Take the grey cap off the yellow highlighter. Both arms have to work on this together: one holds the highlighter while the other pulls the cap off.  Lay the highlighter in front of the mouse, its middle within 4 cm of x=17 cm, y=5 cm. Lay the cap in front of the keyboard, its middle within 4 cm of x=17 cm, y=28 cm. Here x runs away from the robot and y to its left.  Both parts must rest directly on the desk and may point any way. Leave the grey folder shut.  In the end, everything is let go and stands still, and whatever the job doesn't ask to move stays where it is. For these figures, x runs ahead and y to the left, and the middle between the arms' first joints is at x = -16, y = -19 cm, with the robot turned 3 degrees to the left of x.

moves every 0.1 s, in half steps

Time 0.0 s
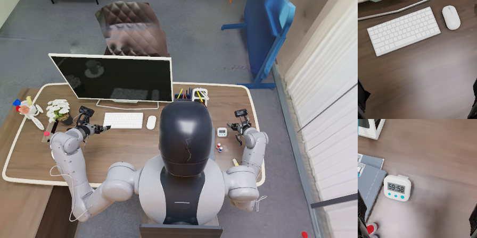C561 R592789409480559578597501524121e584779289 L392750386530558575593498464121e396755276

R503510472496498498492
R508520444490496498492
R509520451492498496495
R510520450491498495489
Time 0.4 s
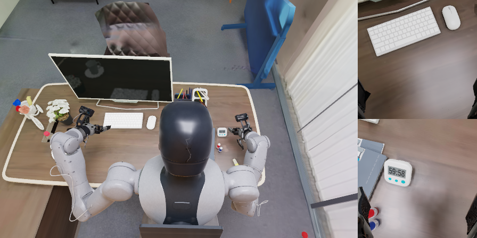C561 R593792400479563574597501526112e585778282 L392750386530558575593498464121e396755276

R507522437489498496489
R511526429488498495493
R506518456492498496500e515484459
R506518456493498498490e518482456
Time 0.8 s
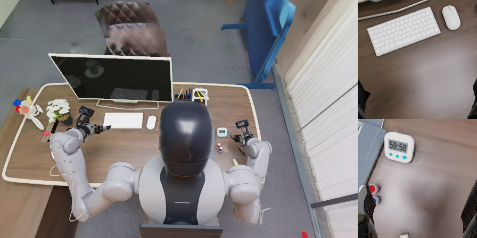C561 R595796389480569570596501527101e586775273 L392750386530558575593498464121e396755276

R508522441491496495490
R511528429488496495494
R507516455492498496500
R507518455490498498489
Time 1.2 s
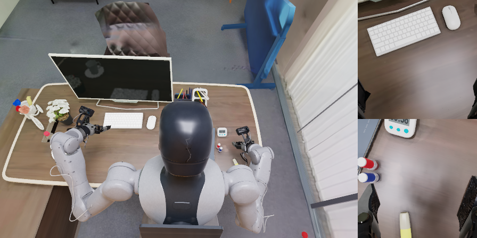C561 R596800379480573565596500529094e587772265 L392750386530558575593498464121e396755276

R507520442490496498489e509472451
R510526430489498496493e506466441
R506518454492498496500
R506518454492498496490
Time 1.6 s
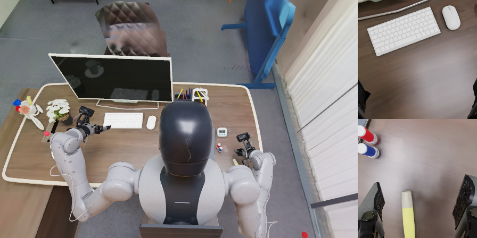C561 R598804369481578560595500531083e588767257 L392750386530558575593498464121e396755276

R508520441489496496490
R510526430486498496494
R506516456493498498500
R504518455493498498489
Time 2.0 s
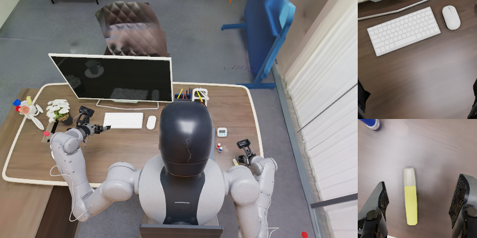C561 R599808357481582554594500534071e586762249 L392750386530558575593498464121e396755276

R508520447492498496489
R508522444489498496494e498466463
R506516454490498498500e503468469
R504508473
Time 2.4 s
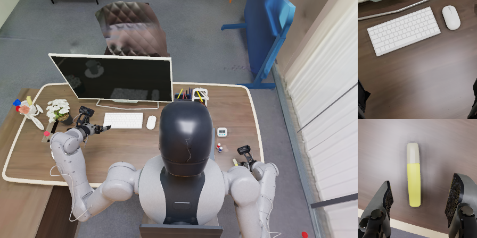C561 R600812348482585549594500535063e585758244 L392750386530558575593498464121e396755276

R503506479499500498493
R502506477499500498493
R502508475494500499495e507478484
R502506483e515478487
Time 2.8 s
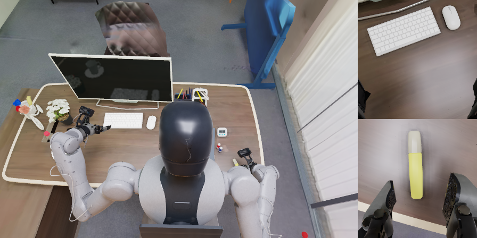C561 R601813344483587547594500535056e585755241 L392750386530558575593498464121e396755276

R501506486
R503506485496498498500
R502506483
R503506485
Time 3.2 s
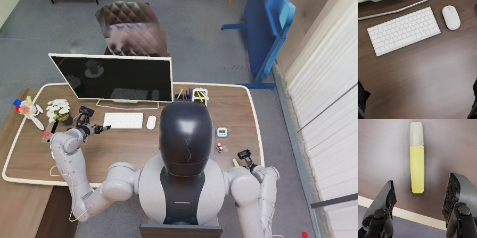C561 R601814341483588545593500536056e586752239 L392750386530558575593498464121e396755276

R501504489e511482491
R501502494e513484494
R501502494
hold
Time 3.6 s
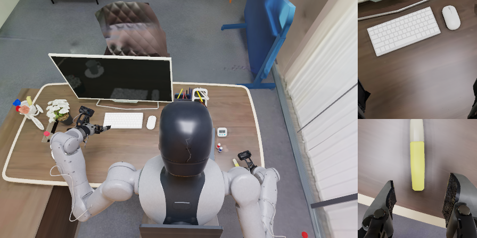C561 R602815340483588545593500536056e586750238 L392750386530558575593498464121e396755276

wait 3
R497524500
R494548499499498498500
R493558498
R493548501
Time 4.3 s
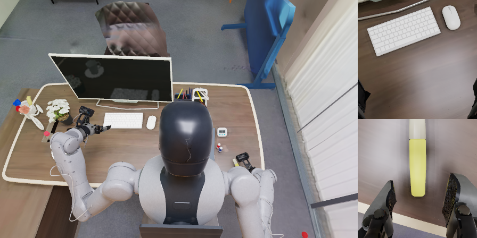C561 R601822340484588544593499537056e585752239 L392750386530558575593498464121e396755276

R494540499e511500504
R494530499e517494502
R498526494
R499522496
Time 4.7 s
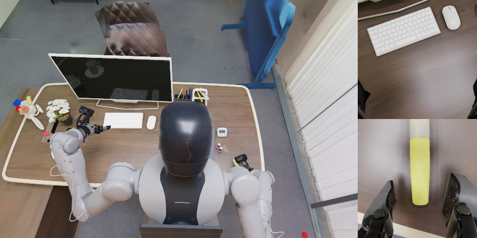C561 R601829339483588544593499537056e587752240 L392750386530558575593498464121e396755276

R500518497
R500516500
R500516500e513498503
R500516500e514496501
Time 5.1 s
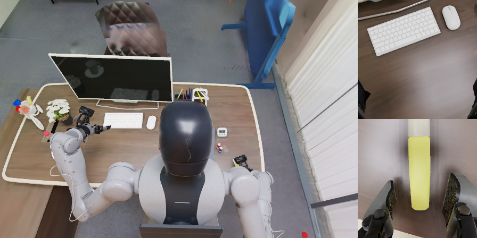C561 R601832339483588545593499536056e587752240 L392750386530558575593498464121e396755276

R500514497
R500508497
hold
hold
hold
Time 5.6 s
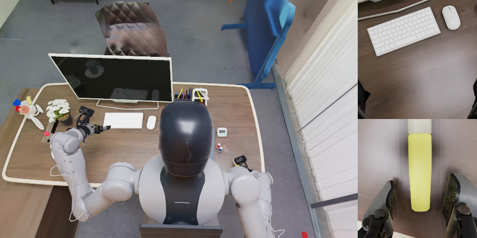C561 R601834339483588544593500537056e588752240 L392750386530558575593498464121e396755276

R500500500500498500460
R500500500500498500460
R500500500500500500460
R500500500500500500476
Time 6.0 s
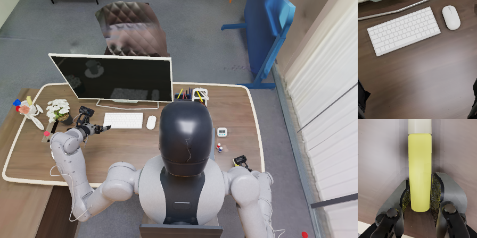C561 R601834339483588544593500537024e589752240 L392750386530558575593498464121e396755276

R500500500500500500477
R499500498500500500477
hold
R500478503
R499456506
R500436516 Le482472476
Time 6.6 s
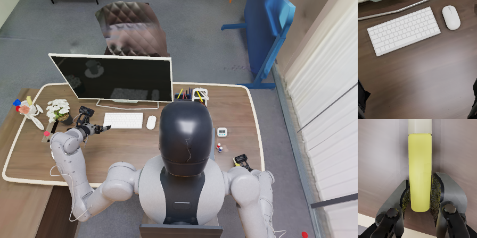C561 R601828340482588544593500537024e590751240 L392750386531558576593498464121e395755276

R499430521502498499490 Le478462467
R500434526502496499490 L499504496
R499442537502492499490 L503512497498504501500
R497446549502490499490 L507516499500508500500e489478480
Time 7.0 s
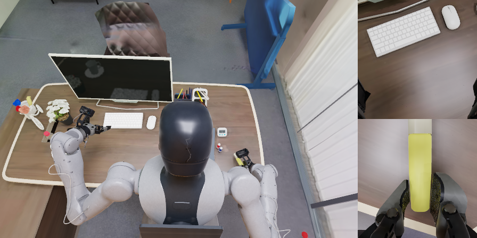C561 R600816345480588543592501540024e595750242 L393750386532558575592499462121e393750272

R494446559502488499490 L509520498500508497500e488474476
R479452559503486497490 L511530494499512498492
R466458556503484497490 L515536496499514498492
R458462553503482500490 L516536497499514498495
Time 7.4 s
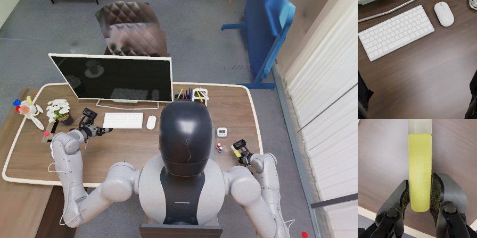C561 R595808356477588541588501548024e605752251 L395756385539557572588498453114e392748269

R449474545502480499490 L516536497500514500494
R437486537502480499490 L514536499500514500494
R427492531503480500490e542496548 L517536499500514497500e494494499
R429494530502480499490e543492552 L516534497500516497494e493492501
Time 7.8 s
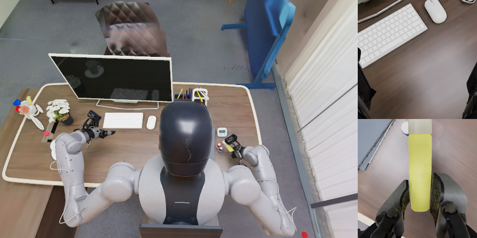C561 R583805363472588539581500559024e612753261 L399763385547556568583498444107e392748270

R429496525499478498490 L515538496499516498495
R431494526500480500490 L514538499500514500500
R430494529503480500490 L517536499500514500494
R430496529503480500490e527500571 L517534499500516497494e491494508
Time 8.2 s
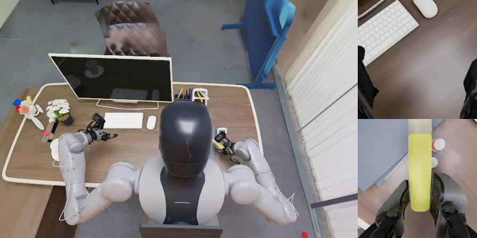C561 R568805368467588534572500569024e617755273 L402770384555556562576498435100e391747271

R432496528500482500490e524500576 L514534499500516497500e466452497
R432498525500480497490 L515538496500514500494
R431496526502480499490 L515546490496516501494
R429496527501480502490 L517546489496518501500e452414517
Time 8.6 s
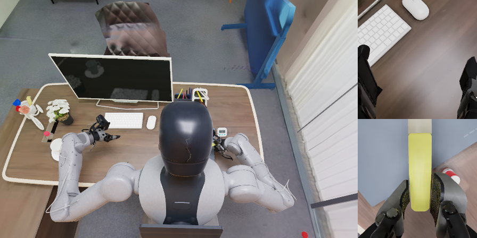C561 R556805371464588530563500577024e619757286 L405775385561554558569499428093e383736271

R426496527501482502490e486520571 L514546489496518501494
R425498526501482502490e483516571 L514546489496516501494
R428498523503480500490 L514542491497516500500
R425498523503480500490 L516540494500516500494
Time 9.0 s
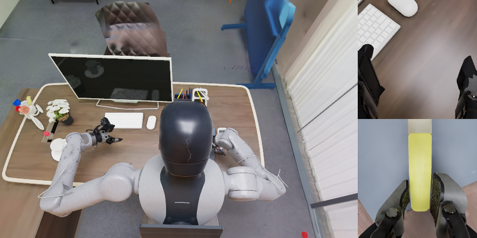C561 R541806376460588524551500586024e614762300 L409784383569554549559499419086e377725278

R421500521501480502490 L516540494498516501495
R420500519500482503490e472508567 L517536496499516498500e484472544
R423500517500482503490e476500569 L514534499500516500494e484468550
R429502517503480500490 L511540494498516501494
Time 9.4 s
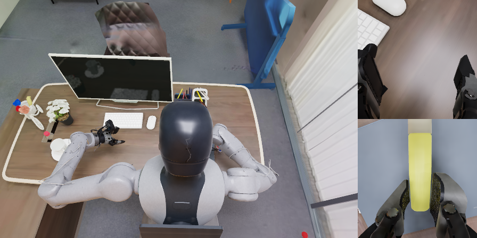C561 R526807379457588518539500592024e607765313 L413792382574554540549499413079e374721287

R425504516503480500490 L513538494500516500500
R421504511501480502490 L514534499500516500493e503518532
R421504511500480503490e463494562 L518530503502514499494e502514537
R422504510498482501490e465486565 L514532501501514502500
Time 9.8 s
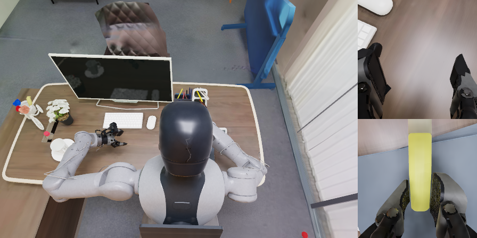C561 R511809381454588512526500596024e598766323 L416799381578554532538499408072e375724294

R428506513502482499490 L516532500502516499494
R422506510501480502490 L517532502500516497494
R421506505501480502490 L516534500500516500500
R423506507500480500490e450486552 L520532502502516499494
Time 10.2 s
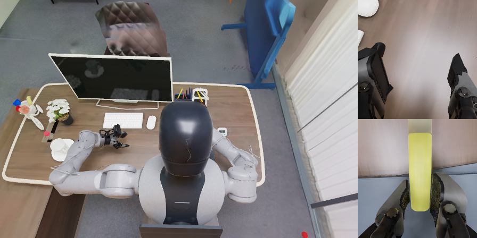C561 R499811383453588507515500599024e589766331 L418805380581553523528499404066e376728300

R421506505500480500490e448480553 L523534502502514499495
R425508510502480499490 L521534501502514499500
R423508507501480502490 L530530501502514499495
R421506505501482502490 L538528505500512500500e512514534
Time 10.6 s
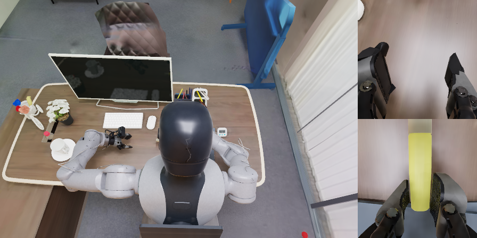C561 R482814384453588500499500600024e576763340 L424813380584553514517500401059e380735306

R423506504500482500490 L542526504502510499500e512510534
R422506500500486500490 L544522503500508500500
R429506499501490502490 L544514503
R437506495501492502490e449482516 L541508505
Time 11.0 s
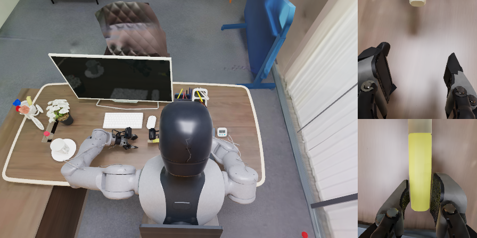C561 R468816385452588496491500600024e564761344 L433817381584553511513500401057e382737310

R451506497500494500490e457482514 L532506505
R473500499 L517504502e500490516
R477500498 L514502501e497484518
R475502498 L512504498
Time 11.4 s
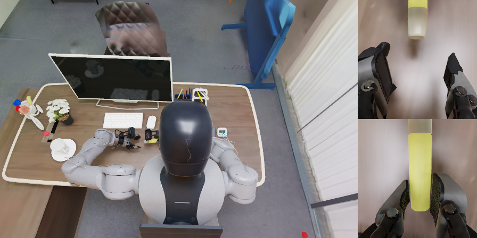C561 R462817384453588495489500599024e558759346 L437818382584553511513500401057e382736312

R472502494 L516502500
R476500496 L513502503
R482500497 L511500501
R485498497 L511500501e499490514
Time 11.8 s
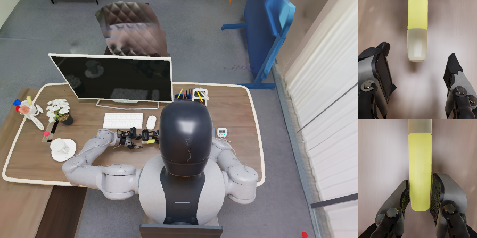C561 R459818384453588495489500599024e555758346 L439818382584553511513500401057e382737312

R485498497 L508500501e497486515
R486500499 L504504499
R486500499 L506502501
R489498499 L506500501
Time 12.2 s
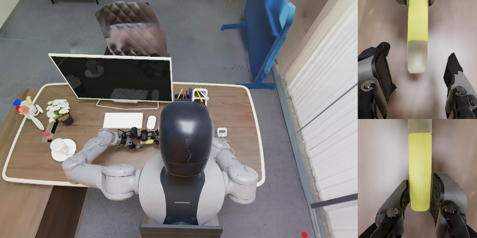C561 R457818384453588495489500599024e553758345 L440819382584553511513500401057e382735314

R492496499 L506500501
R494498499 Le499494508
R496498498 Le499494508
R496498498
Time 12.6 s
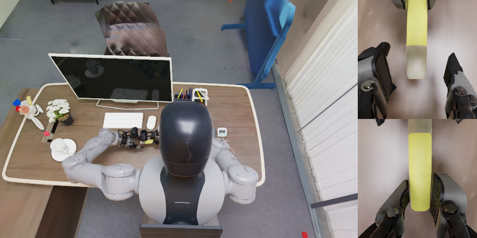C561 R456818384453588495489500599024e552757346 L441819382584553510513500401057e382734315

R496496498
R496496498
R497496500
R497496500
R496498498
R496498498
R496496498
R497496500
R497498500
R496498498
R496496498
R496496498
R497496497
R499496498
R496498498
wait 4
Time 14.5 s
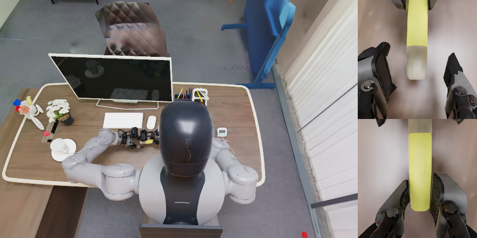C561 R456818384453588495489500599024e552757346 L441819382584553511513500401057e382734315

L500500500500502500460
L500500500500502500460
L497502500500500500460
L499502498500500500475
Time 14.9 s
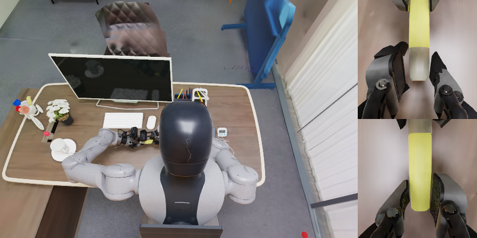C561 R456818383453588495488500599024e552757346 L441818382585552510512500401023e382734315

L500502497500500500478
L500502497500500500478
L500502497500500500478
L495502497
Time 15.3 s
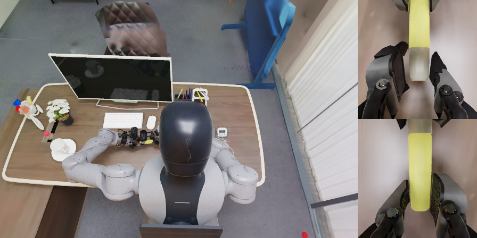C561 R456818383453588495488500599024e552757346 L441818382585552511512501401023e382734315

L490502498
L481502495
L471504496
R504500502 L451506494
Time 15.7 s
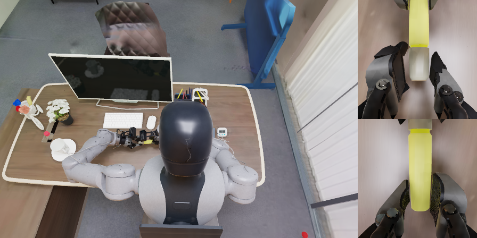C561 R455818383452588495488500599024e552757345 L437818382585551510512501401023e381734315

R505502503 L437508493e496484508
R500504500 L432508494497496505490e494480505
R497508497 L427510496496492511490
R496506495 L449506501496492508490
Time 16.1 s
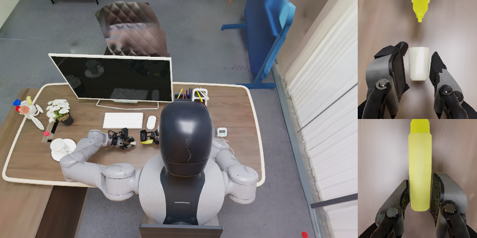C561 R456819384453588495489499599024e552758345 L424819381583555513516499401023e380730315

R492514491 L453510503495488512490
R490518490 L444516505494480518490
R487526485 L431518505494476521490
R484530484 L433518504492476522490
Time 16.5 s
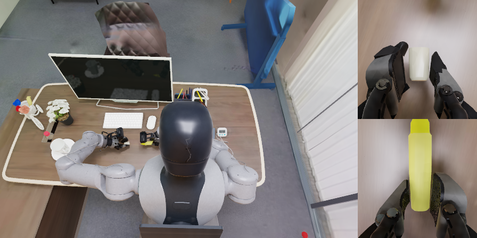C561 R455822383453588496489499599024e551758345 L414822382574564520528498404023e378727312

R487534485 L434518505492476522490
R489534486 L436516504494478521490
R492522491 L462510501497488513490
R494514492 L472514500498492507490
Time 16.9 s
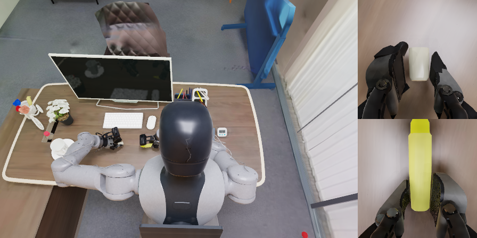C561 R454829381453588495489499599024e549759343 L401825383561574528542499409023e376724309

R493512495 L468520503496490508490
R495514494 L466522502496490508490
R495512494 L476518502498492507490
R495506494 L484512500498496504490
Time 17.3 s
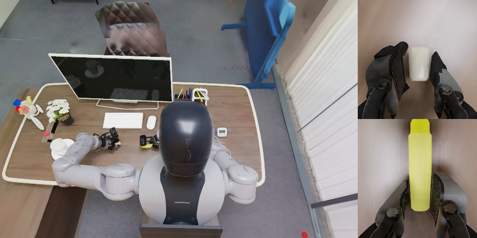C561 R453831381453588495489499599024e548759343 L396828384556577530548500412023e376725309

R495504494 L492512499e502500512
R496504495 L492514499e504502515
R496504495 L492514499
R496504495 L493512501
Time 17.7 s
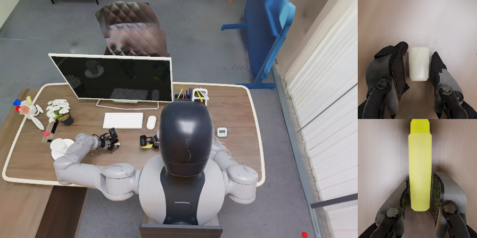C561 R453833381453588495489499599024e547759343 L394831384555578530548500412023e377726311

R495504494 L493512501
R495504494e499492506 L494512499500500503490
R495502494e499492508 L494512499
R498500501 L496510498
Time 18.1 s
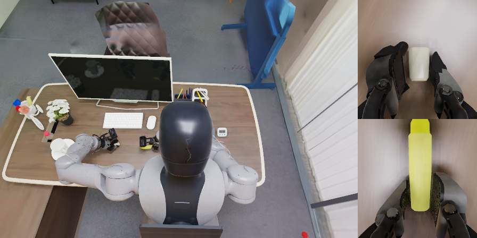C561 R453833380453588495489500599024e547758343 L393832384555578531548501412023e378727312

L497508497
L499504498
L500502497
L500502497
L500504497
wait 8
R500500500500500500525 L500500500500500500526
